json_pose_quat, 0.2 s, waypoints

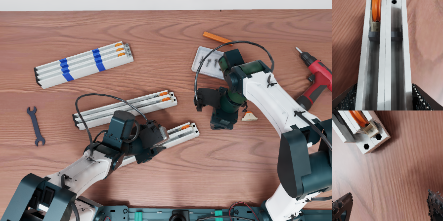R 295 -110 81, -12 28 -95, 96 -20 -18, 71. L 229 65 41, 26 -66 -70, -93 -37 0, 42. Camera 21 10 900, 34 4 -94, 1 -100 -4
{"right": {"position": [0.295, -0.110, 0.081], "rotation": [0.151, -0.774, -0.614, -0.040], "gripper": 0.071}, "left": {"position": [0.229, 0.065, 0.041], "rotation": [0.217, 0.764, -0.518, 0.318], "gripper": 0.042}}

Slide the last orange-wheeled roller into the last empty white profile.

{"right": {"position": [0.308, -0.132, 0.082], "rotation": [0.124, -0.846, -0.518, -0.008], "gripper": 0.072}, "left": {"gripper": 0.000}}
